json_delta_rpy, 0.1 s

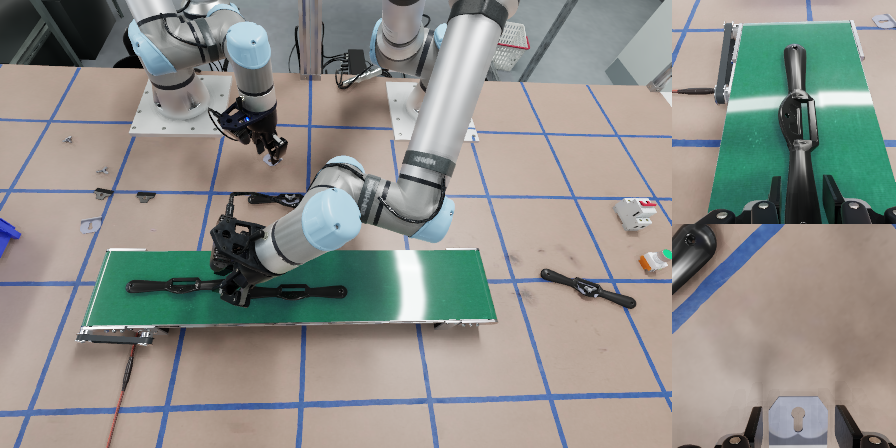R 207 -109 28, 0 0 -100, -68 -74 0, 50. L 583 -160 106, 1 -67 -74, -100 -1 0, 31. Camera 808 13 706, -50 7 -86, 3 100 6

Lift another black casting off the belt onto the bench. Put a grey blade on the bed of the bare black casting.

{"right": {"position": {"x": -0.2, "y": -0.1, "z": -1.7}}, "left": {"position": {"x": 0.0, "y": 0.0, "z": -0.8}, "grip": 0.36}}
